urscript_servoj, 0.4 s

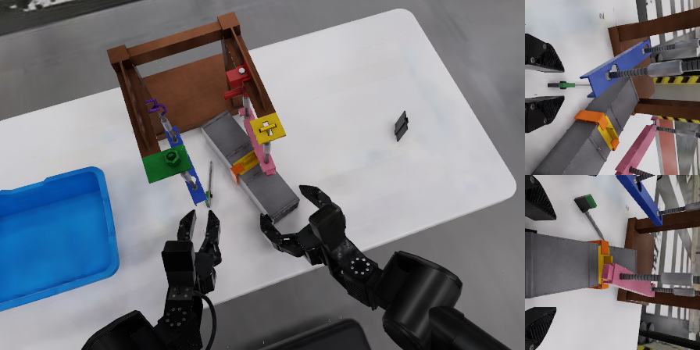R joints 14 -23 27 -110 -18 20 -14, 426 -89 66, 83 27 -48, 31 -95 0, 95. L joints -27 46 -79 -106 54 -1 43, 440 75 76, 82 -29 -50, -33 -94 0, 27. Camera 227 17 817, 33 -11 -94, -32 -95 0
servoj([0.2396, -0.4003, 0.4784, -1.9190, -0.3107, 0.3577, -0.2521]) # right
rq_move(23) # right
servoj([-0.4799, 0.8106, -1.3775, -1.8523, 0.9507, -0.0232, 0.7520]) # left
rq_move(188) # left

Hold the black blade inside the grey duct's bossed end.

servoj([0.3689, -0.4594, 0.3938, -2.0519, -0.3574, 0.3663, -0.2989]) # right
rq_move(145) # right
rq_move(189) # left
